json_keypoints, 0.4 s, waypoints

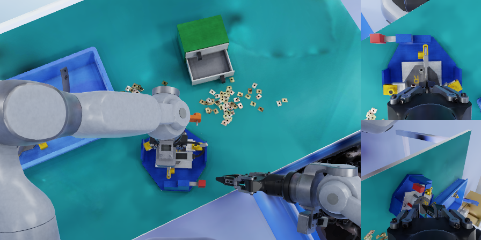R 294 -103 157, 22 76 -61, -24 65 72, 29. L 389 27 69, -1 0 -100, 5 100 0, 4. Camera 115 3 1254, 29 0 -96, -2 -100 0
{"right": {"points": [267.6, -194.7, 230.5, 299.9, -119.2, 139.7, 288.4, -87.7, 174.8]}, "left": {"points": [389.6, 27.1, 188.6, 389.2, 38.6, 68.6, 387.9, 14.6, 68.7]}}

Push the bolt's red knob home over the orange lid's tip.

{"right": {"points": [284.6, -175.4, 244.0, 309.0, -127.2, 134.0, 305.6, -86.4, 162.3]}, "left": {"points": [390.0, 26.1, 188.6, 389.7, 35.3, 68.6, 388.7, 15.3, 68.7]}}
